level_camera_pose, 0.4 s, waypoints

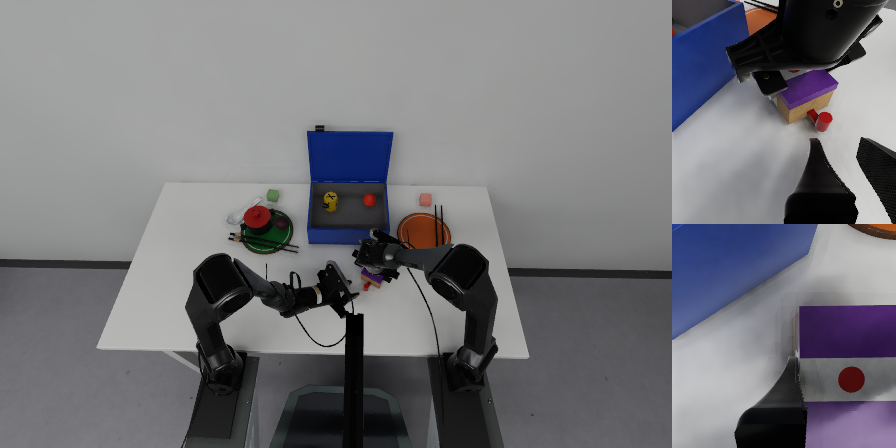R 120 959 477, 19 94 28, 84 -1 -54, 65. L 37 931 396, 73 57 38, 46 0 -89, 35. Camera 988, -1 83 55, 100 1 0
R530740369519594528584499446065 L509733349573557538546500411035

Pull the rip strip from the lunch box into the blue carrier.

R530740369519594528584499446050 L521742354574556537544501410036
